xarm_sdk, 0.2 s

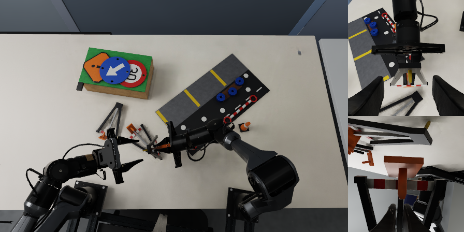R 186 41 120, -15 88 -46, -95 -25 -17, 6. L 153 98 238, 30 -79 -53, -95 -24 -18, 55. Camera 43 -14 970, 30 0 -95, 4 -100 1
right.set_servo_cartesian([185.6, 40.8, 120.1, -159.8, 60.6, -57.5])
right.set_gripper_position(50)
left.set_servo_cartesian([152.8, 97.7, 237.9, -161.5, -56.1, -91.4])
left.set_gripper_position(472)

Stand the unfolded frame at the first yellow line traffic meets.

right.set_servo_cartesian([185.7, 40.9, 120.1, -159.7, 60.6, -57.5])
right.set_gripper_position(0)
left.set_servo_cartesian([153.0, 97.3, 237.8, -161.8, -56.2, -91.1])
left.set_gripper_position(462)
